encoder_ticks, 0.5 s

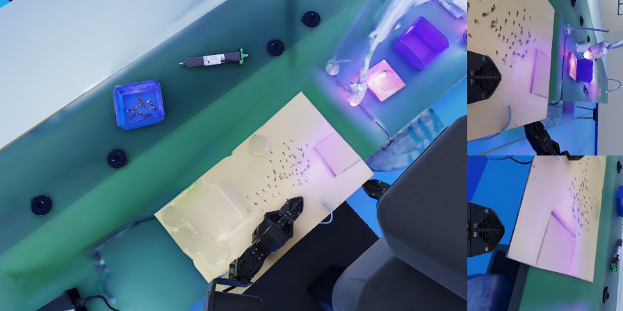R joints 52 -34 27 -80 -7 -45 -16, 78 -219 -27, 81 31 -50, 36 -93 0, 0. L joints 21 33 -34 -93 -4 -21 -36, 160 -25 17, 16 -93 -33, -99 -16 0, 0. Camera 185 175 959, 19 -14 -97, -61 -79 0
2644,1666,2356,1132,1965,1542,1863,0,2292,2419,1661,993,2002,1810,1641,0

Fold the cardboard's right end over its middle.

2652,1641,2349,1058,1952,1597,1856,0,2281,2414,1657,1019,1998,1799,1637,0
